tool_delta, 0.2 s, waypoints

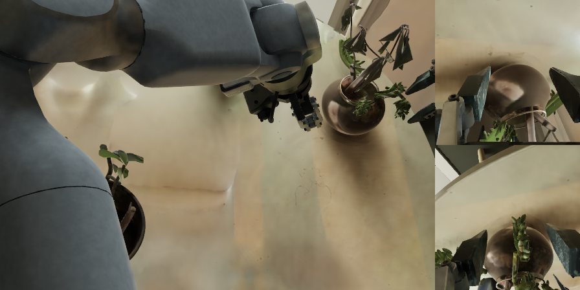R 435 779 641, -48 88 5, -10 0 -99, 62. L 250 779 617, 41 86 31, -28 -21 94, 61. Camera 845, 10 82 56, 99 -12 0

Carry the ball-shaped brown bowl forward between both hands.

R486503529499500500499 L489500527500500500499
